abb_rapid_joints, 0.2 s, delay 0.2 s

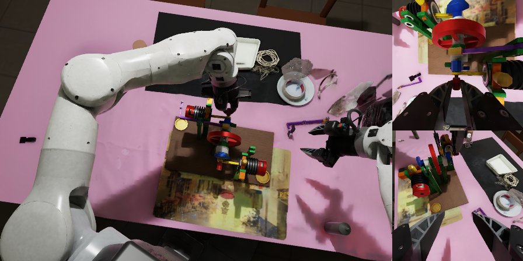R joints 4 -47 -12 -60 42 6 74, 519 -176 206, -2 54 -84, 100 5 1, 56. L joints -8 -64 23 -64 -16 -38 -66, 502 86 166, -10 -26 -96, -35 91 -21, 14. Camera 152 -5 960, 28 17 -95, 53 -85 0
T_ROB_R: MoveAbsJ [3.5,-46.7,-12.1,-60.4,41.7,5.9,74.2], vmax, fine, tool0;
T_ROB_R: g_MoveTo 55.9;
T_ROB_L: MoveAbsJ [-7.8,-63.6,22.8,-64.2,-15.5,-37.6,-66.4], vmax, fine, tool0;
T_ROB_L: g_MoveTo 14.5;

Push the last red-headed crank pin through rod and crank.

T_ROB_R: g_MoveTo 55.3;
T_ROB_L: MoveAbsJ [-8.0,-63.0,22.8,-65.9,-15.1,-36.6,-65.9], vmax, fine, tool0;
T_ROB_L: g_MoveTo 0.0;
